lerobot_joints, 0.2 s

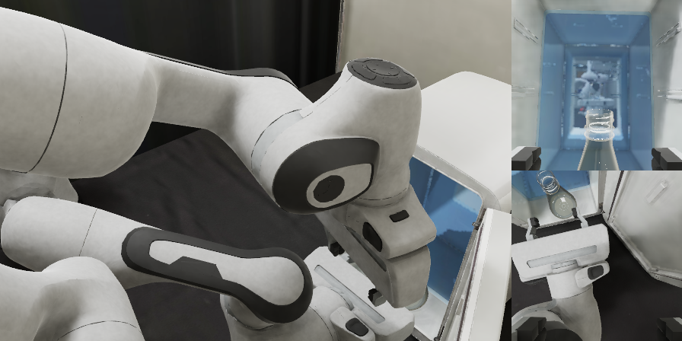R joints -1 -39 1 -159 1 121 45, 332 -340 311, 2 0 -100, -1 -100 0, 78. L joints 71 -89 -113 -81 32 132 -80, 467 -248 147, 97 23 7, 23 -97 0, 78. Camera -1 -727 858, 35 71 -62, 90 -44 0
{"right_j1.pos": -0.6, "right_j2.pos": -38.6, "right_j3.pos": 1.1, "right_j4.pos": -158.6, "right_j5.pos": 0.6, "right_j6.pos": 121.0, "right_j7.pos": 45.2, "right_grip.pos": 100, "left_j1.pos": 70.9, "left_j2.pos": -89.1, "left_j3.pos": -112.7, "left_j4.pos": -81.5, "left_j5.pos": 32.2, "left_j6.pos": 131.5, "left_j7.pos": -79.8, "left_grip.pos": 100}

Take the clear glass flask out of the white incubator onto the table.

{"right_j1.pos": -0.6, "right_j2.pos": -38.6, "right_j3.pos": 1.1, "right_j4.pos": -158.6, "right_j5.pos": 0.6, "right_j6.pos": 121.0, "right_j7.pos": 45.2, "right_grip.pos": 100, "left_j1.pos": 76.4, "left_j2.pos": -90.0, "left_j3.pos": -111.8, "left_j4.pos": -77.7, "left_j5.pos": 33.5, "left_j6.pos": 133.7, "left_j7.pos": -79.9, "left_grip.pos": 100}
